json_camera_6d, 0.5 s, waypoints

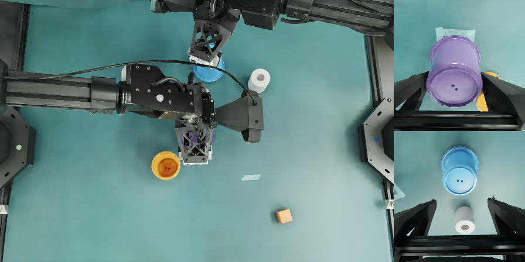R 39 -176 723, 2 21 98, 41 -89 19, 65. L -4 3 718, 2 21 98, 4 98 -21, 61. Camera 790, 0 -21 -98
{"right": {"position": [0.039, -0.176, 0.723], "rotation": [-0.911, -0.400, 0.103, 0.413, -0.891, 0.188], "gripper": 0.065}, "left": {"position": [-0.004, 0.003, 0.718], "rotation": [0.999, -0.041, -0.008, 0.038, 0.977, -0.211], "gripper": 0.061}}

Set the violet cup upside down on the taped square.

{"right": {"position": [0.035, -0.180, 0.717], "rotation": [-0.911, -0.403, 0.084, 0.411, -0.891, 0.191], "gripper": 0.066}, "left": {"position": [-0.011, 0.009, 0.754], "rotation": [0.999, -0.026, 0.020, 0.029, 0.977, -0.211], "gripper": 0.047}}
